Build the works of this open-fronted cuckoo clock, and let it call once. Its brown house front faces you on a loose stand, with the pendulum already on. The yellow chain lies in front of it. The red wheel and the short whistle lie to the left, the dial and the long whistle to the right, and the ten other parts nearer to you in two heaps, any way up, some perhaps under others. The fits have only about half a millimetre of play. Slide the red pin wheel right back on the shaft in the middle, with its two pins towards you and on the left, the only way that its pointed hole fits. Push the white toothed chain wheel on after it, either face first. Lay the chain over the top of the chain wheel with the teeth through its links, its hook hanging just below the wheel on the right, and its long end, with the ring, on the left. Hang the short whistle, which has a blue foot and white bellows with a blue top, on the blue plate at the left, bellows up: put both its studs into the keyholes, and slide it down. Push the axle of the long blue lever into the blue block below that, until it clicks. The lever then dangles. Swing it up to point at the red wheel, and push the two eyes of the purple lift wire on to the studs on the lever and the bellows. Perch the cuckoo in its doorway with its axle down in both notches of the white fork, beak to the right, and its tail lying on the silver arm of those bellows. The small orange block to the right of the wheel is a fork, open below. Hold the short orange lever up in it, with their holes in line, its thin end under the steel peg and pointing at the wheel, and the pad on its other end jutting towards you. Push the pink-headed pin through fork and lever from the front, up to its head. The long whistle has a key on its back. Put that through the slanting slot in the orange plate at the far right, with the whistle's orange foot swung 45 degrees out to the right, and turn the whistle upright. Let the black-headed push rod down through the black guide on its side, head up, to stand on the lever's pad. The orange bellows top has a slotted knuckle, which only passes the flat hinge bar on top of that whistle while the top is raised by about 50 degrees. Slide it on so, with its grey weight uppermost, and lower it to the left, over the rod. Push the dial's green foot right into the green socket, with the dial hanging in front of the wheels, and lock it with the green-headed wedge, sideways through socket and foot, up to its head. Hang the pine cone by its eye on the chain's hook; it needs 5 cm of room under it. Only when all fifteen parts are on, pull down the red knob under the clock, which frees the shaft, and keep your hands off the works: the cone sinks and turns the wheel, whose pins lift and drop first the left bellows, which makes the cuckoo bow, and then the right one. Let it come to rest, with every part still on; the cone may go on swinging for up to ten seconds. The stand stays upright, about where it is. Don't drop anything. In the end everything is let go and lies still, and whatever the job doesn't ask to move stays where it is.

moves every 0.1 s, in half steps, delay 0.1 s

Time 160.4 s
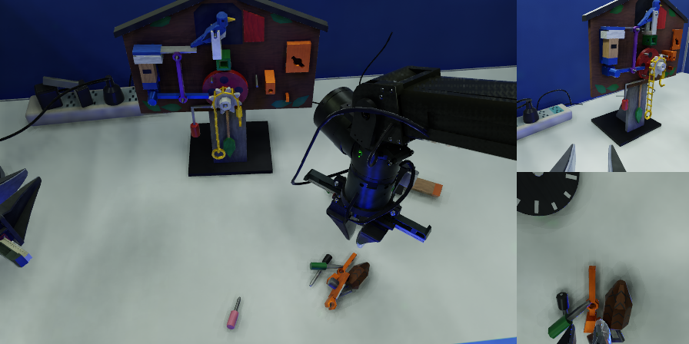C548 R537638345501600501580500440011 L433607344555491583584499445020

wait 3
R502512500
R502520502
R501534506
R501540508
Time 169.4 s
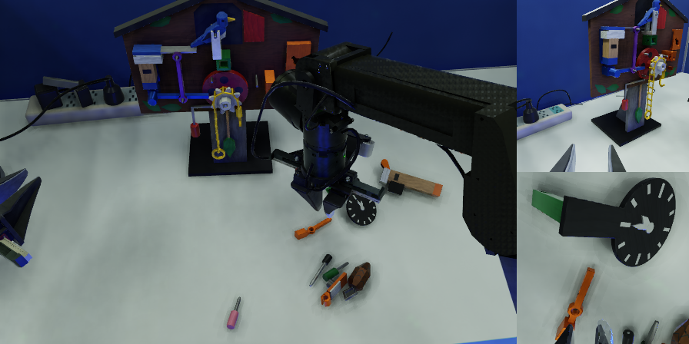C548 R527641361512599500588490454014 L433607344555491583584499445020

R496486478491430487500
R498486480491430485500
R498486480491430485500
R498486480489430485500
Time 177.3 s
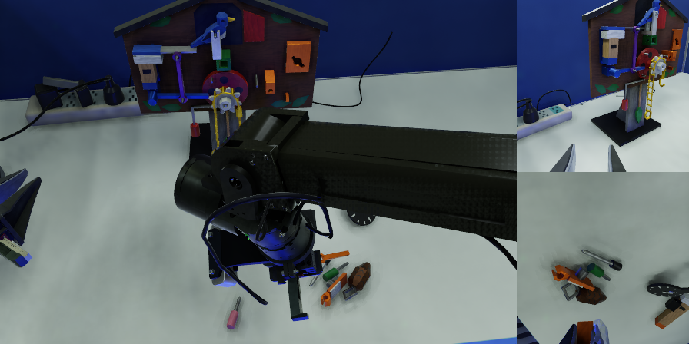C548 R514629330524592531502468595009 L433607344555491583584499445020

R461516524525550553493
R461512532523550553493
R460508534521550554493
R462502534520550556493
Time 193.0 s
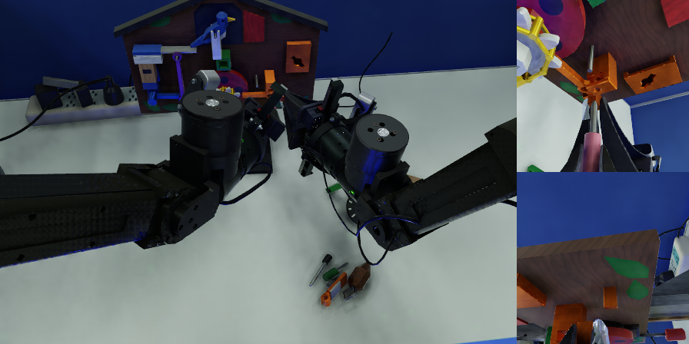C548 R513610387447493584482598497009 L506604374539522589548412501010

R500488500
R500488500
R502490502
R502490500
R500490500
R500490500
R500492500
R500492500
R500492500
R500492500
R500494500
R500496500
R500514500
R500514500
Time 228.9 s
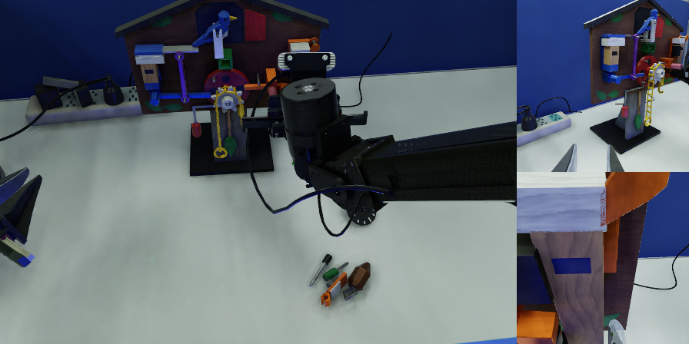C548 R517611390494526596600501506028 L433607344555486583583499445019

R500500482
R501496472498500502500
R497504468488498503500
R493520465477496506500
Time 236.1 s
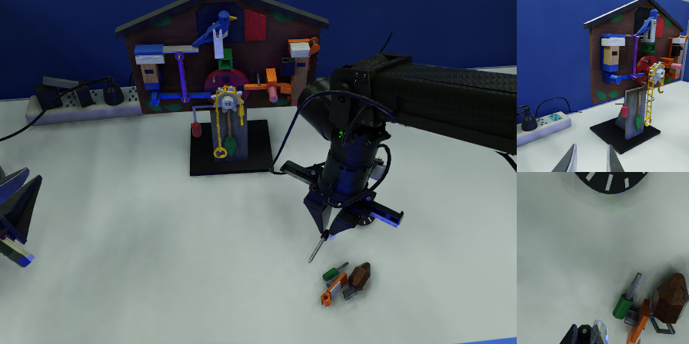C548 R527637351489599496587507451009 L433607344555486583583499445019

R470454573558462508493
R468448577562462506493
R468438577564462504493
R468428577566464503493
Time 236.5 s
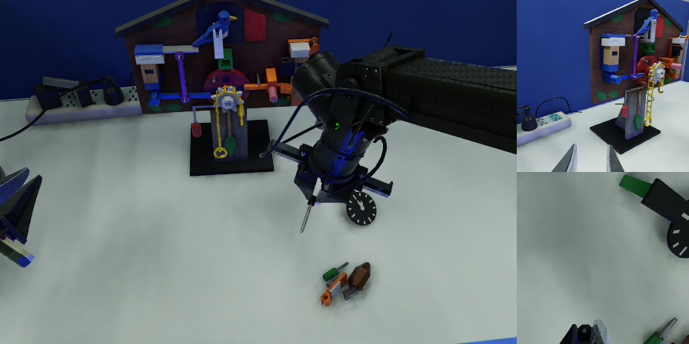C548 R521629362481595526594525478009 L433607344555486583583499445019

R468416573568466501493
R469406571568468499493
R473392566571472497493
R478384560573476495493
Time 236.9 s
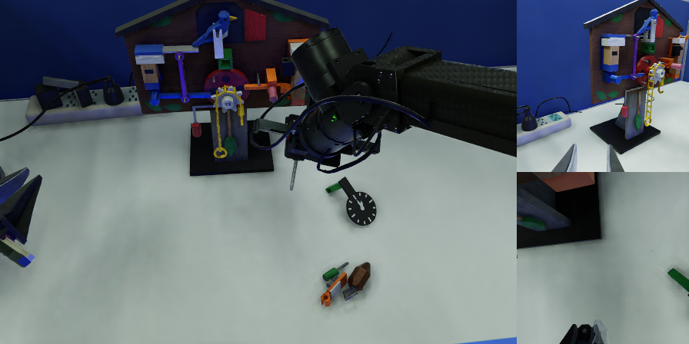C548 R516616373473578556596527509009 L433607344555486583583499445019

R483372553573480493493
R483362545575484494493
R492358535573490493493
R497356530571494493493
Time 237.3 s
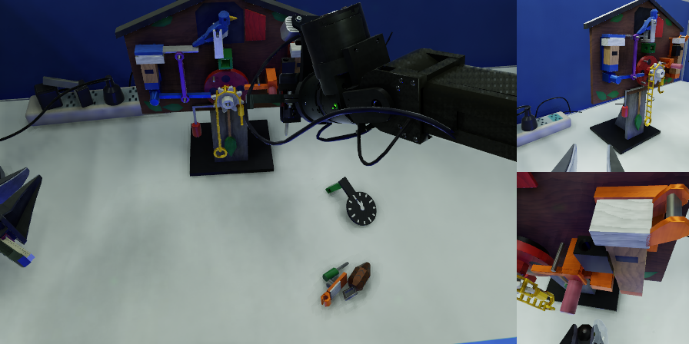C548 R512596380467550580594514530009 L433607344555486583583499445019

R503378528557498494493
R505400529547500497493
R503434530528502497493
R503452534518502500493
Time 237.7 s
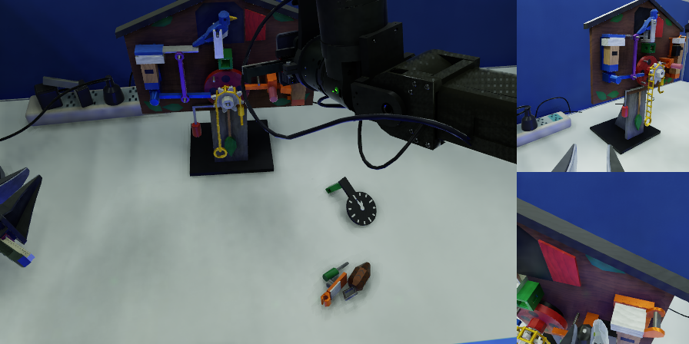C548 R511580384466529589594502535009 L433607344555486583583499445019

R503472530510502501493
R502482522508502501493
R501480514508500503493
R501476512508500503493
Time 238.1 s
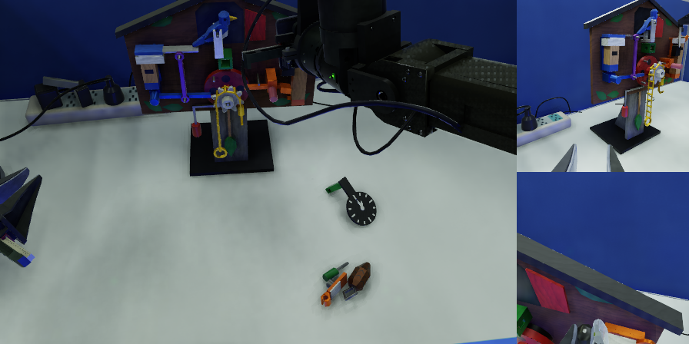C548 R512580388467528590594500534009 L433607344555486583583499445019

R501476510508502503493
R503478508508502503493
R505478509508502503493
R505478509508502503493
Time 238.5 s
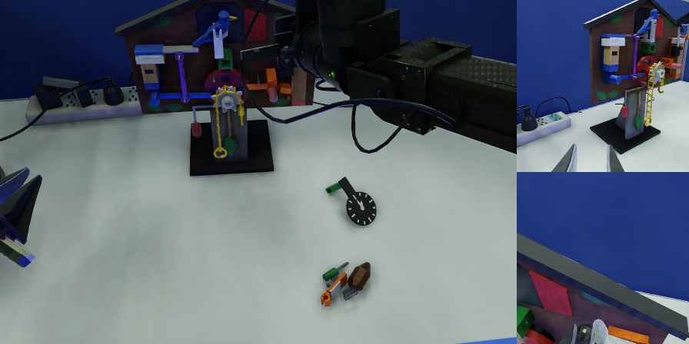C548 R511580388466528590593500535009 L433607344555486583583499445019

R505478509508502503493
R503480508508502503493
R503480506506502505493
R504482504506502505493
hold
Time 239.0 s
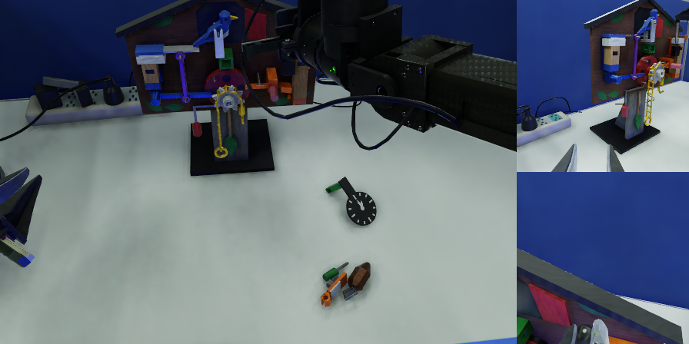C548 R512576390467523592594501534009 L433607344555486583583499445019

R497508494
R497510494
R499510494
R498506496
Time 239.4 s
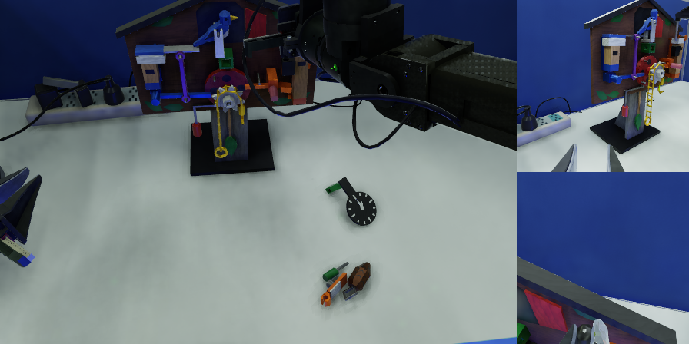C548 R512577389467524591594501534009 L433607344555486583583499445019

hold
hold
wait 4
R500500500500500498509
hold
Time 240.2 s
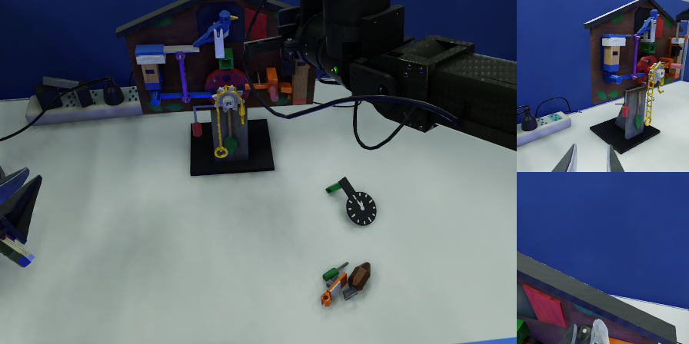C548 R512577389467524591594501534009 L433607344555486583583499445019

R498502500502500498500
R498502500
R498504500506498497500
R498504500506498497500
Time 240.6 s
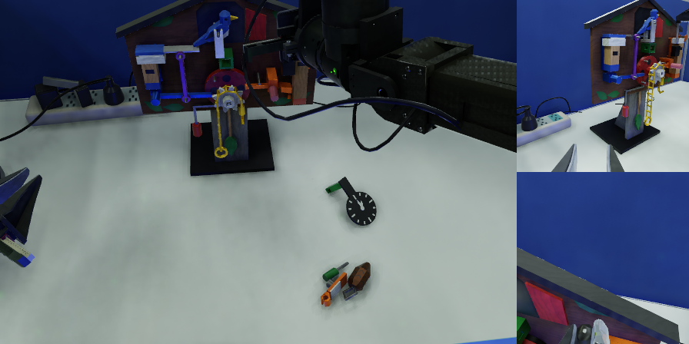C548 R512578389467524591594499534009 L433607344555486583583499445019

R498502500506500497500
R498502500506500499500
hold
R500502500
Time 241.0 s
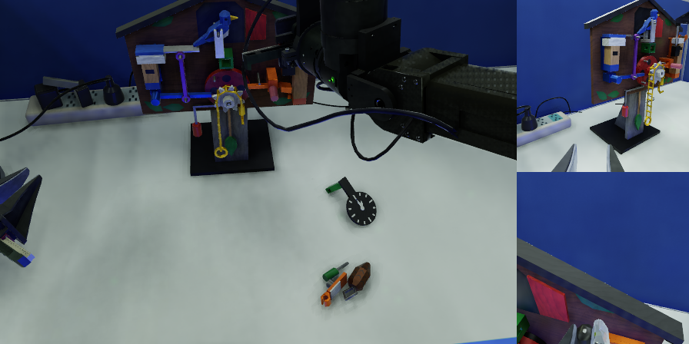C548 R511580389466522591594497535009 L433607344555486583583499445019

R500500502
R502502502
R502502502
R500504502
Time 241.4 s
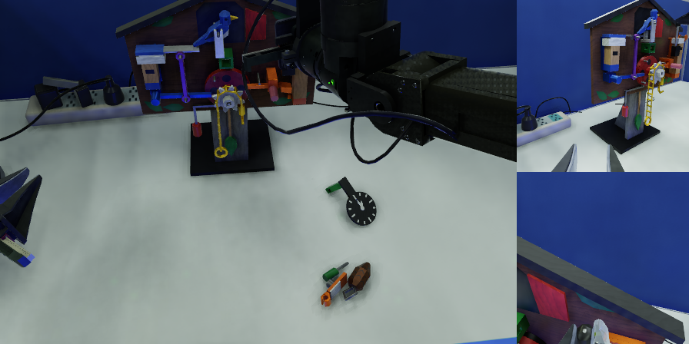C548 R511580389466522592594497535009 L433607344555486583583499445019

R500506502
R502506502
R502508502
R500510500
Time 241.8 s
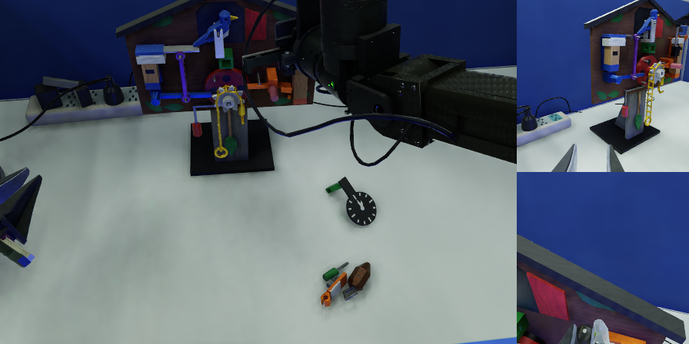C548 R511580388466521592594497535009 L433607344555486583583499445019

R500510500
R502510502
R502512502
R500514502
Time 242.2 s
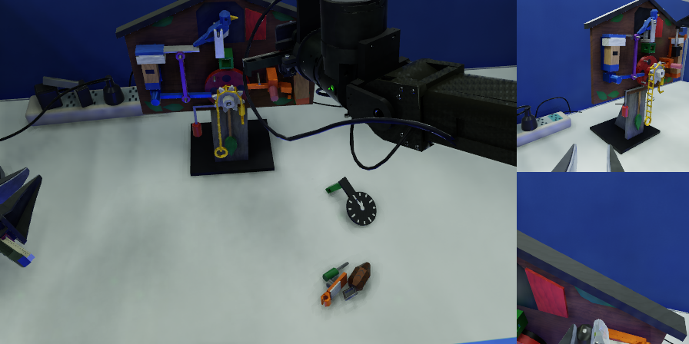C548 R512581388466521592594497535009 L433607344555486583583499445019

R500516502
R500518502
R500520502
R500520502
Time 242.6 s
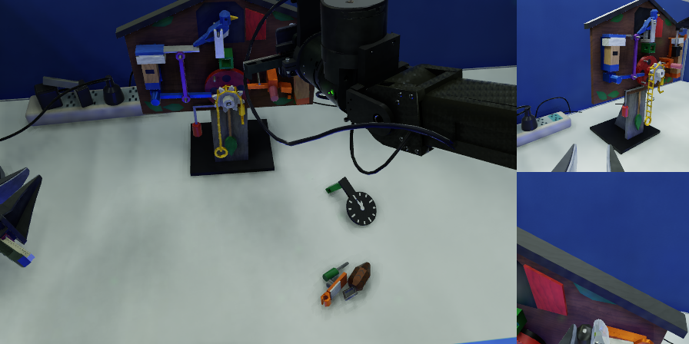C548 R512582388466520592594498535009 L433607344555486583583499445019

R498522502
R498524502
R498526502
R498524502
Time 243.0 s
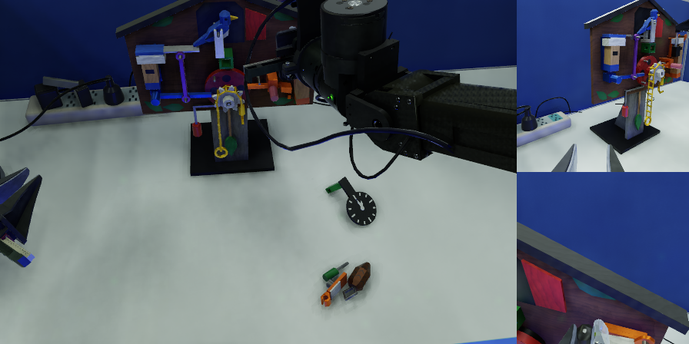C548 R512583388466519592594498535009 L433607344555486583583499445019

R498524502
R500526502
R500524502496500496500
R498524502496500496500
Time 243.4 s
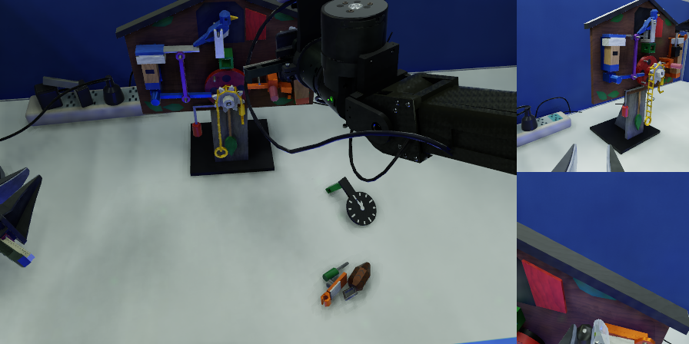C548 R512583388466518592594498535009 L433607344555486583583499445019

R498526502496500496500
R500524502496500496500
R500522500494500495500
R500522500494500495500
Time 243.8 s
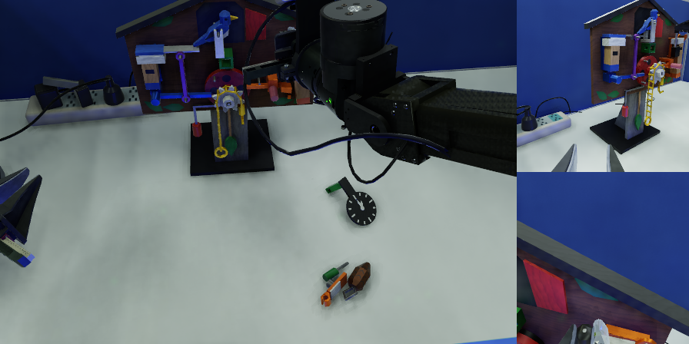C548 R511583388466517592594497535009 L433607344555486583583499445019

R502520500494500495500
R502518500494500495500
R502518500494500495500
R502518500494500495500
R502516500
R502514500
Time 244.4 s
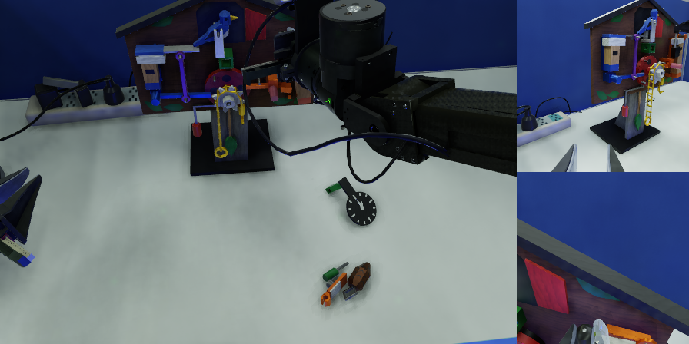C548 R511583389466518592594497535009 L433607344555486583583499445019

R504510500
R504508500
R504504500498500498500
R504498500
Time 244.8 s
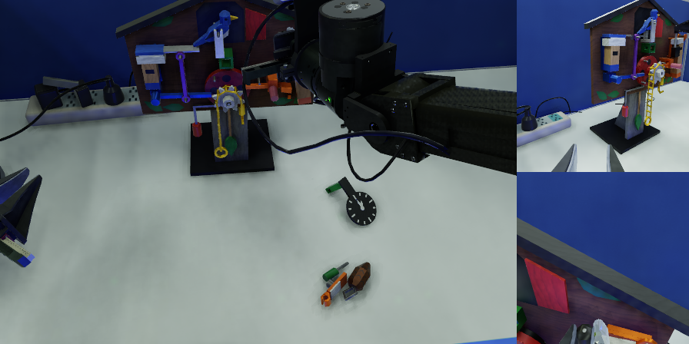C548 R511583389466519592593497536009 L433607344555486583583499445019

R504494500
R504492500
R504486498500500502500
R504484498
